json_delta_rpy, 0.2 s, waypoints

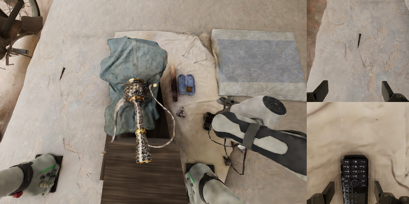R 325 -546 22, -13 4 -99, -30 -95 0, 68. L 353 525 390, 47 0 -88, 1 -100 1, 88. Camera 298 -197 685, 20 3 -98, 5 -100 -2

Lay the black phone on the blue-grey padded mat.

{"right": {"position": {"x": -4.3, "y": 2.6, "z": -7.8}, "rotation": {"roll": 0.3, "pitch": 0.1, "yaw": 0.1}}}
